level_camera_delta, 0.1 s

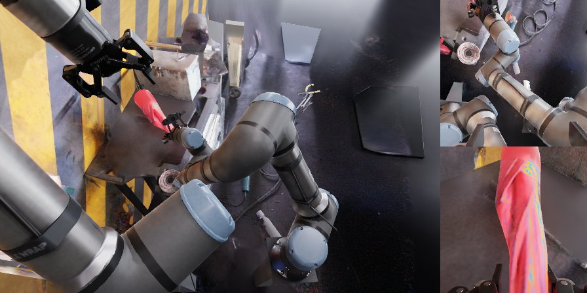R -258 882 691, -47 64 60, 79 0 61, 45. L -179 320 358, 32 94 13, 91 -34 25, 87. Camera 1850, -2 82 57, 100 2 0

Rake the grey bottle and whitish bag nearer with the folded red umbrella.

R501505501500500500462 L500500500
